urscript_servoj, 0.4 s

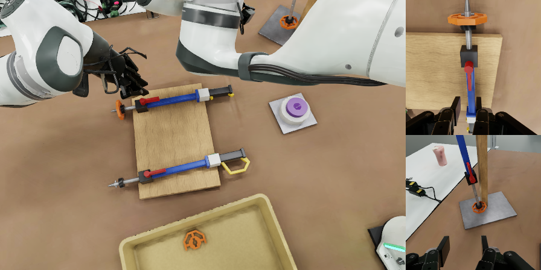R joints 48 42 -12 -70 -44 99 116, 671 -231 270, 40 -68 -61, -89 -46 -7, 48. L joints -28 34 -8 -97 -28 140 -100, 576 75 135, -2 -42 -91, 100 -4 0, 26. Camera 156 3 778, 35 -8 -93, -24 -97 0
servoj([0.8318, 0.7382, -0.2007, -1.2265, -0.7658, 1.7245, 2.0260]) # right
rq_move(116) # right
servoj([-0.4851, 0.6003, -0.1332, -1.6979, -0.4910, 2.4440, -1.7465]) # left
rq_move(180) # left

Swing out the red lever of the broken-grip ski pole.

servoj([0.7520, 0.8278, -0.0678, -1.0441, -0.4298, 1.7234, 2.1471]) # right
servoj([-0.4845, 0.5968, -0.1309, -1.7007, -0.4919, 2.4412, -1.7452]) # left
